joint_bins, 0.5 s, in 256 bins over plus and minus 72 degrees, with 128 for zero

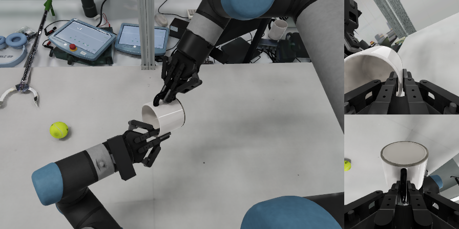R joints -177 -64 58 -50 -59 54, 522 -43 373, -51 49 -71, -81 -54 21, 11. L joints -227 -75 134 -225 -102 36, 453 -30 292, 50 -83 -24, -78 -31 -53, 7. Camera 192 -18 827, 51 -6 -86, -5 -100 4

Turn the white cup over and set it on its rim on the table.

137 123 128 114 110 148 1 127 152 119 86 129 122 0
